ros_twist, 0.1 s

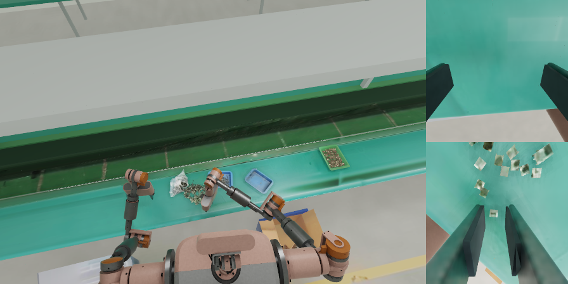R 397 35 18, 0 1 -100, 87 -50 0, 17. L 446 409 87, -2 0 -100, -1 -100 0, 78. Camera -81 31 1386, 56 -3 -83, -9 -100 -2

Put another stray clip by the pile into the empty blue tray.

right_twist: {linear: {x: -0.008, y: 0.008, z: -0.027}, angular: {x: 0.00, y: 0.00, z: 0.00}}
right_gripper: {position: 0.016}
left_twist: {linear: {x: 0.000, y: 0.000, z: 0.000}, angular: {x: 0.00, y: 0.00, z: 0.00}}
left_gripper: {position: 0.078}
